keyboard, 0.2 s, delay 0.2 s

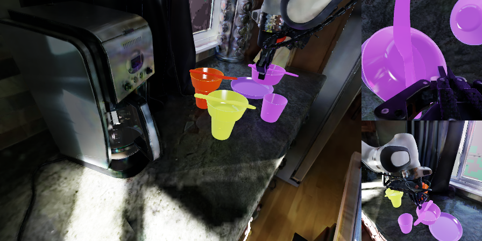R 294 286 647, 13 98 18, -56 22 -80, 4. Camera 422, 1 61 80, 100 -2 0

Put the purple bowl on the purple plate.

> d2 f12 w22 q3 x4
